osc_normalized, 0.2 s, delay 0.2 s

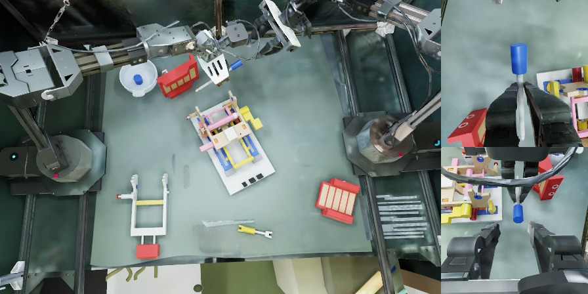R 249 -92 181, -24 62 -75, 93 36 -1, 35. L 225 -11 120, 15 -42 -89, -94 -34 1, 6. Camera -204 20 861, 26 -1 -97, -6 -100 -1

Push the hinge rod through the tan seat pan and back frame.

[-0.006, 0.029, -0.029, 0.023, 0.001, 0.002, -0.14, -0.001, 0.000, -0.003, 0.000, 0.000, 0.000, 1.00]
